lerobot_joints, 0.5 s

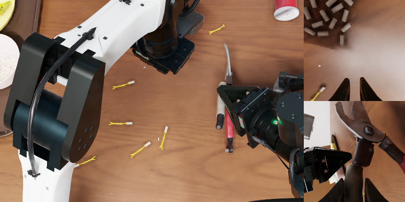R joints 29 99 17 59 -16 87, 309 -35 81, 65 66 -38, -31 -22 -92, 20. L joints -25 126 96 -61 0 7, 380 77 51, 0 1 -100, -53 -85 0, 10. Camera -8 -1 868, 36 11 -93, 6 -99 -10
{"right_j1.pos": 29.0, "right_j2.pos": 99.4, "right_j3.pos": 17.1, "right_j4.pos": 58.8, "right_j5.pos": -15.8, "right_j6.pos": 87.3, "right_grip.pos": 22, "left_j1.pos": -25.4, "left_j2.pos": 126.0, "left_j3.pos": 96.3, "left_j4.pos": -61.2, "left_j5.pos": 0.4, "left_j6.pos": 7.3, "left_grip.pos": 11}

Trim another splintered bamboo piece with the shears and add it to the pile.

{"right_j1.pos": 29.2, "right_j2.pos": 98.3, "right_j3.pos": 17.1, "right_j4.pos": 58.8, "right_j5.pos": -15.6, "right_j6.pos": 87.2, "right_grip.pos": 0, "left_j1.pos": -31.5, "left_j2.pos": 108.9, "left_j3.pos": 75.5, "left_j4.pos": -54.8, "left_j5.pos": 0.6, "left_j6.pos": -8.5, "left_grip.pos": 23}
